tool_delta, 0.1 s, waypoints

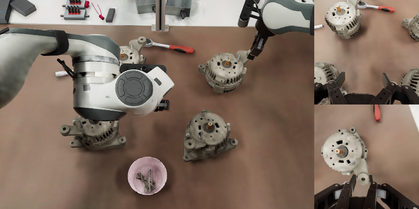R 331 754 692, -9 100 3, 38 1 92, 35. L -39 757 470, 2 89 45, 100 0 -5, 88. Camera 911, 0 84 54, 100 0 0

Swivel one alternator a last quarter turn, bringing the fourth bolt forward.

R491487500497499518466 L535498510501499498499
